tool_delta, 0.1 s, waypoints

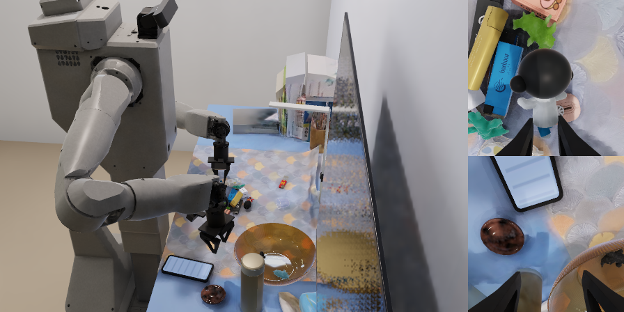R -48 1167 1211, 7 100 -5, 56 0 83, 55. L -51 1244 1645, -1 95 -32, -100 -1 0, 21. Camera 1304, 0 56 83, 100 0 0

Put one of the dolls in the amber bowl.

R500500500500500500501 L501497497503499500479
